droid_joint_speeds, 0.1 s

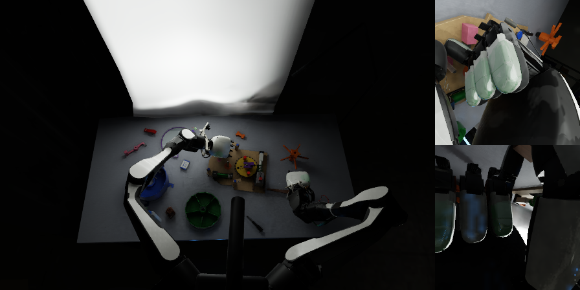R joints -60 -48 33 72 59 -111, 308 -261 24, 3 46 -89, -98 17 5, 16, tips 44 91 63, 48 52 71, 19 76 -1, 32 72 -13, 47 73 -29. L joints 28 -84 101 100 -51 14, 481 68 24, 0 1 -100, 0 -100 -1, 0, tips 16 -83 62, 20 -60 66, 9 -76 -4, 27 -74 -14, 44 -77 -30. Camera -31 42 1209, 42 2 -91, 5 -100 0

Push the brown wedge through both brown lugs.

[0.00, 0.00, 0.00, 0.00, 0.00, 0.00, 1.00, 0.000, 0.000, 0.000, 0.000, 0.000, 0.000, 0.000, 0.000, 0.000, 0.000, 0.000, 0.000, 0.000, 0.000, 0.000, 0.10, -0.09, 0.13, -0.11, -0.02, 0.12, 1.00, 0.000, 0.000, 0.000, 0.000, 0.000, 0.000, 0.000, 0.000, 0.000, 0.000, 0.000, 0.000, 0.000, 0.000, 0.000]
